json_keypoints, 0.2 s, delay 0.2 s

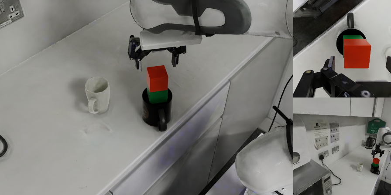R 388 -14 202, 2 0 -100, 58 81 1, 88. Camera -89 538 839, 47 -51 -72, -73 -68 0
{"arm": {"points": [386.1, -14.0, 321.7, 356.9, -57.6, 201.1, 419.5, 30.2, 202.4]}}

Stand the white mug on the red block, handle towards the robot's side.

{"arm": {"points": [442.3, 19.1, 325.8, 412.3, -25.8, 205.9, 471.6, 64.0, 205.7]}}
